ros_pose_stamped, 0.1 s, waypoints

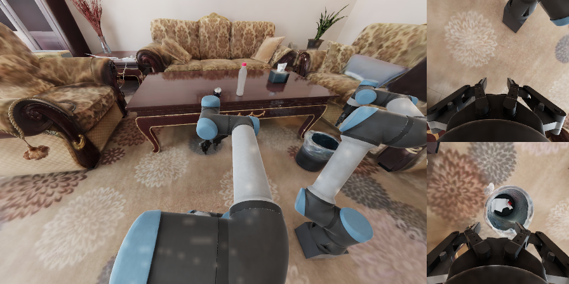R 632 -605 415, 0 0 -100, -58 82 0, 85. L 356 340 434, 1 0 -100, -58 82 0, 51. Camera -164 346 972, 74 -3 -68, -3 -100 1
right_pose: {position: {x: 0.6319, y: -0.6051, z: 0.4153}, orientation: {x: 0.302, y: -0.953, z: 0.000, w: 0.002}}
right_gripper: {position: 0.0849}
left_pose: {position: {x: 0.3557, y: 0.3403, z: 0.4342}, orientation: {x: -0.302, y: 0.953, z: -0.001, w: 0.002}}
left_gripper: {position: 0.0511}

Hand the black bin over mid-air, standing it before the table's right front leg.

finished: true
